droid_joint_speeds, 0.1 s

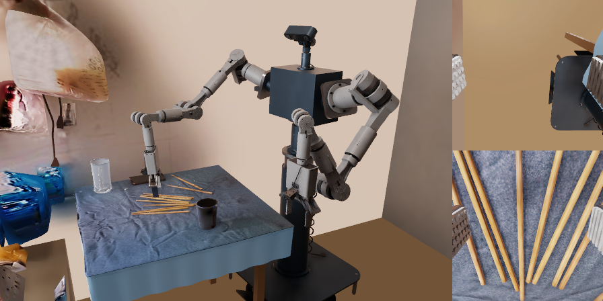R joints -35 94 104 -44 8 99 41, 583 -208 63, -7 4 -100, -53 -85 0, 81. L joints 43 93 -98 -108 -23 149 -29, 377 425 166, 0 -1 -100, 0 -100 1, 81. Camera 1167 1184 794, -53 -78 -34, -83 56 0

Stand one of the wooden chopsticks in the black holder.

[0.03, -0.01, -0.02, 0.11, 0.06, -0.08, 0.10, 0.00, 0.00, 0.00, 0.00, 0.00, 0.00, 0.00, 0.00, 0.00]
